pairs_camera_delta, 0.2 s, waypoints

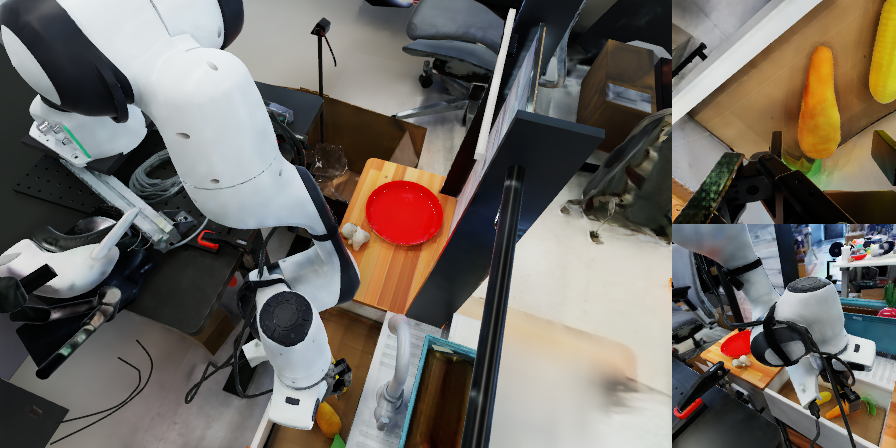R -30 343 762, 10 66 74, 85 -45 28, 68. Camera 914, 0 -54 -84

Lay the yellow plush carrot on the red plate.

position x=+1 y=+0 z=+1 grip=-1
